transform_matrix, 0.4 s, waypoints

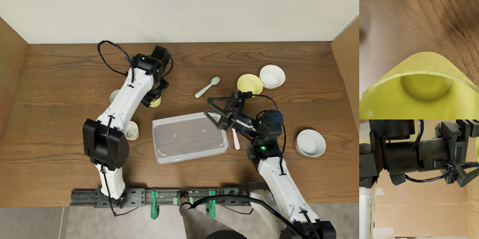R 280 -83 295, 46 89 -1, -2 0 -100, 87. L 385 121 164, 12 13 -98, 77 -64 1, 76. Camera 33 15 910, 32 0 -95, -1 -100 0
right matrix: 0.886 -0.024 0.463 0.280 -0.463 -0.001 0.886 -0.083 -0.021 -1.000 -0.012 0.295; gripper: 0.087
left matrix: 0.627 0.769 0.121 0.385 0.758 -0.639 0.131 0.121 0.178 0.010 -0.984 0.164; gripper: 0.076

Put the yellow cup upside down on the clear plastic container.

right gripper: 0.088
left matrix: 0.757 0.594 0.273 0.352 0.653 -0.687 -0.319 0.095 -0.002 0.419 -0.908 0.199; gripper: 0.035
